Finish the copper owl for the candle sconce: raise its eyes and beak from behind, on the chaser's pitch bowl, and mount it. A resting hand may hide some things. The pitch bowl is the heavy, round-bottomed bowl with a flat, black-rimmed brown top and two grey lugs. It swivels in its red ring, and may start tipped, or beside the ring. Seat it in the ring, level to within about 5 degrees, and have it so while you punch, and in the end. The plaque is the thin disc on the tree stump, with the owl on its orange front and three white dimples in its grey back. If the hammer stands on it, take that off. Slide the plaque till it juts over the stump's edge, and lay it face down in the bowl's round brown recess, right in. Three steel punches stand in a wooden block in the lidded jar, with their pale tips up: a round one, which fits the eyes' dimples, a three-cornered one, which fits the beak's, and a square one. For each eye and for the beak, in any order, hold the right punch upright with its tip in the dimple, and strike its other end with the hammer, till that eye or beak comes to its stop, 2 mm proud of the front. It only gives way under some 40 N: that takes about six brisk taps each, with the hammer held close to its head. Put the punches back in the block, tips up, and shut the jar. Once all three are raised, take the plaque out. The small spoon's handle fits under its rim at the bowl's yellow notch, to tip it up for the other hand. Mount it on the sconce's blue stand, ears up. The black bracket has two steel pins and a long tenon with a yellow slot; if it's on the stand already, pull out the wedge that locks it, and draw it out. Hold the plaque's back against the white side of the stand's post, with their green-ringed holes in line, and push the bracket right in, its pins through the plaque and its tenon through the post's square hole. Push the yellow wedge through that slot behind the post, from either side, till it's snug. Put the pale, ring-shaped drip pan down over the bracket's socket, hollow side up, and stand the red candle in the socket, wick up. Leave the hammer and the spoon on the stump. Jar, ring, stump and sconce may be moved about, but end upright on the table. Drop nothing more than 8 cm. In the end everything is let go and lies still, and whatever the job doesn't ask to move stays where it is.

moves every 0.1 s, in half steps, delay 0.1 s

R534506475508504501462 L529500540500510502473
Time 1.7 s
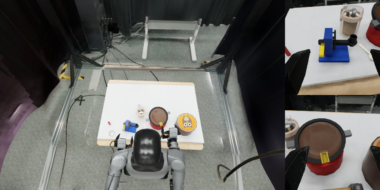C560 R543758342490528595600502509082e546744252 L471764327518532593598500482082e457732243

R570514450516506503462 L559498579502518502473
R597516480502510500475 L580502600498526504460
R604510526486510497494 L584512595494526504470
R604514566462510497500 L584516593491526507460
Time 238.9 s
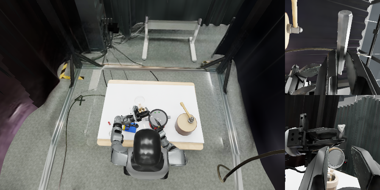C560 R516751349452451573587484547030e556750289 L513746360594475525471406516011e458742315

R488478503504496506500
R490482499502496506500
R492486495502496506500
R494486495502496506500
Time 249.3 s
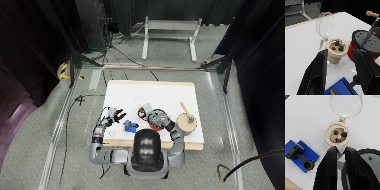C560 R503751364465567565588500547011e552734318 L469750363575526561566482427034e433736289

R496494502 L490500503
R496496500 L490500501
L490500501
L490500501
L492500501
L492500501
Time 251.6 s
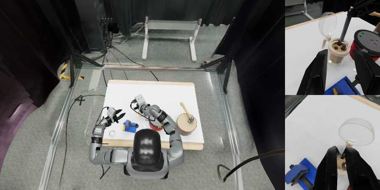C560 R491749378462568563586501551011e541723327 L467749364573527563568483428034e432736289

R505512518
R504504506
R504502504
R504500504
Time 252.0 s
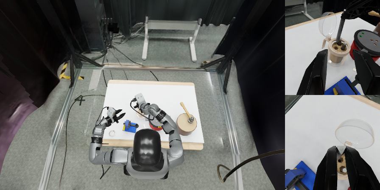C560 R491751381464568563587500550011e539722327 L467749364573527563568483428034e432736289

R504500504
R504500504
R504500504
R504500504
R504500504
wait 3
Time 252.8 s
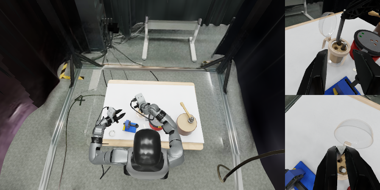C560 R491751381464568563587500549011e540722327 L467749364573527563568483428034e432736289

R506502502
R508506503
R510508503
R508512501
R508514499
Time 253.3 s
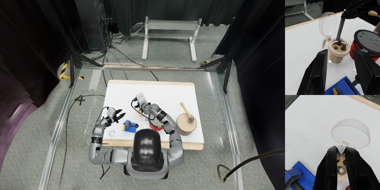C560 R493752382465568564587500549011e540722327 L467749364573527563568483428034e432736289

R506512500
R502514500
R500516498
R500516498
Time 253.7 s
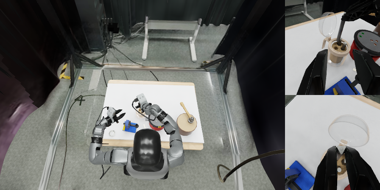C560 R494754382464568564587499549011e541723327 L467749364573527563568483428034e432736289

R498518498
R498518498
R498518498
R500518498
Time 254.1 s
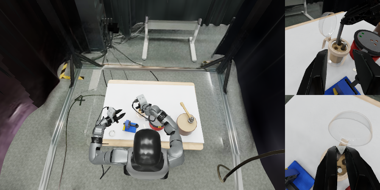C560 R494757382464568564587499549011e541724326 L467749364573527563568483428034e432736289

R500518498
R500518498
R498512498
R498508498
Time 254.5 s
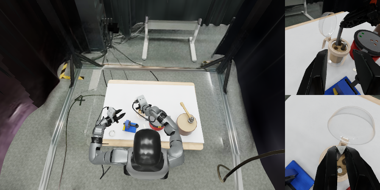C560 R494759382464568564587499549011e542725326 L467749364573527563568483428034e432736289

R498506498
R500504498
R500504496
R498504496
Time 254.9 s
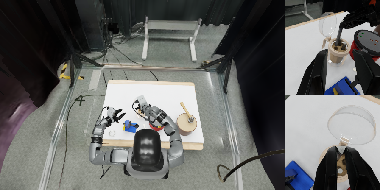C560 R494760382464568564587500549011e541725326 L467749364573527563568483428034e432736289

R498504496
R498502498
R498502496
hold
hold
R498502498
R498502496
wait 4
R498506498500500502490
R498512498
R498514500
R496514500
